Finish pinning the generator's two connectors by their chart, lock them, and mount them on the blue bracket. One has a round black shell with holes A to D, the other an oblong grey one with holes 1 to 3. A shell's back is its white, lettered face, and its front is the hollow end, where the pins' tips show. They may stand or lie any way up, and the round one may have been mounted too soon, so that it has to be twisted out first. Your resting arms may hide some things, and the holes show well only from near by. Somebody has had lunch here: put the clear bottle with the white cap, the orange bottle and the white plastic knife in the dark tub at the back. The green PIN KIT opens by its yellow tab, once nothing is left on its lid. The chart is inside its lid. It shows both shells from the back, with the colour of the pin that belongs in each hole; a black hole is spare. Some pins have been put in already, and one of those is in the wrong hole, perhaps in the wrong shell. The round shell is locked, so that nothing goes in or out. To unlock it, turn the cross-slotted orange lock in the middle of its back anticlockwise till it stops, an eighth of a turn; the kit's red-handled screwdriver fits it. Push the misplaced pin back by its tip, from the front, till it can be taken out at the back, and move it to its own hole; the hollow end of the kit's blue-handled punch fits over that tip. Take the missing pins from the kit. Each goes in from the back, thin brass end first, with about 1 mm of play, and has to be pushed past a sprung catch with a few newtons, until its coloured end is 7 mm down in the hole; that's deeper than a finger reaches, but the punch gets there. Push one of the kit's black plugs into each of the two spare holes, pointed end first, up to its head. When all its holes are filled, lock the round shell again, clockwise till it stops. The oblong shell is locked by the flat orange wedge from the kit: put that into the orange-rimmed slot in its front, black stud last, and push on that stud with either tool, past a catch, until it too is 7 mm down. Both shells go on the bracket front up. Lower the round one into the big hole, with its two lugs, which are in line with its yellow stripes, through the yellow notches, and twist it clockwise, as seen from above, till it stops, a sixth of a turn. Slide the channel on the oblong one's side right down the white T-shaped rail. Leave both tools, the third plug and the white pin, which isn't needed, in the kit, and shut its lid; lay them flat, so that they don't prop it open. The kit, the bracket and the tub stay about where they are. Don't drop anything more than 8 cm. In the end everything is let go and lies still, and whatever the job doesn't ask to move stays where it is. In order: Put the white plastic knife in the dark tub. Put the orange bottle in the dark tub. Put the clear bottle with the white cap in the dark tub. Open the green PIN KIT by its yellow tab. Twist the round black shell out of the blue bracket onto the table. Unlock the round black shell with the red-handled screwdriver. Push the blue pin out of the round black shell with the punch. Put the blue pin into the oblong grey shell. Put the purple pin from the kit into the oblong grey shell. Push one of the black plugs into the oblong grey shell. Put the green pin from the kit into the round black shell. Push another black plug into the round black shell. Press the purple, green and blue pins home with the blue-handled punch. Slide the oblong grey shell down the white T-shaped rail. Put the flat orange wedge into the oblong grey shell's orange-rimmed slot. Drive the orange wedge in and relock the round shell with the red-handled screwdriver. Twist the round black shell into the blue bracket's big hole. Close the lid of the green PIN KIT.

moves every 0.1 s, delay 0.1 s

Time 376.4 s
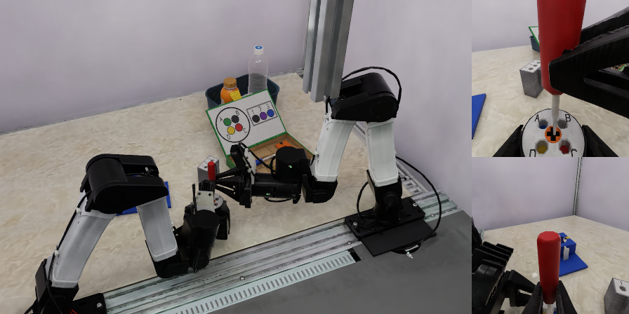C541 R486698457401502513513500599015 L489717459513513598599498487056

R499508501
R499508502500500497490
R499506502
R499506501
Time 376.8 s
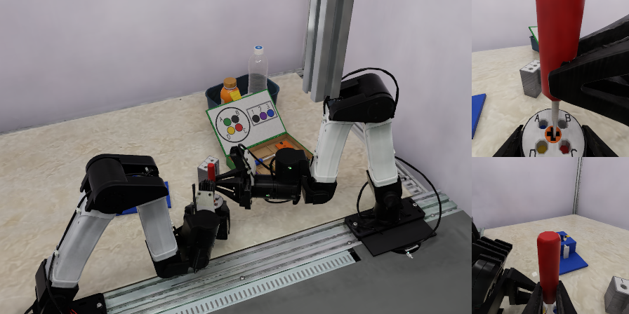C541 R486699457401503513513500599015 L489717459513513598599498487056

R499506501
R499506501
R499506502
R499506502
R499506501
R499506499
R499505499
R499505500
R499505500
R499505500
hold
L498500500
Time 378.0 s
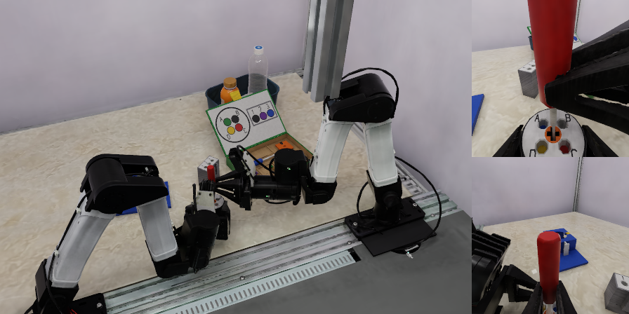C541 R486701457401505513513499599015 L489717459514513598599498486056

L498500500
R499499500501498501490 L498500500
R499499500501497501490 L498500500
R499499500501491501490 L498501500
R500499499501487501490 L498500500
R500500499501483501490
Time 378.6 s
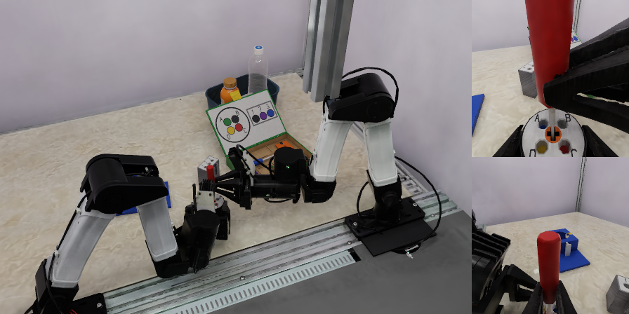C541 R486701457400505508508500600015 L489717459514513598599498486056

R501500497501481501490
R502500497502480501490
R502500496503480500490
R502500496503480500490
